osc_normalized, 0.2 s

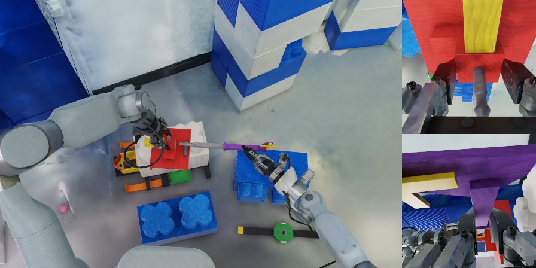R 505 -199 406, 65 76 -1, -1 0 -100, 16. L 511 63 415, -1 -34 -94, 100 -2 0, 44. Camera 52 -42 1570, 40 0 -92, 4 -100 2

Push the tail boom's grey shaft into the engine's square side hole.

[-0.007, 0.039, 0.008, 0.007, 0.001, -0.001, 0.74, 0.000, 0.000, 0.000, 0.000, 0.000, 0.000, 0.41]
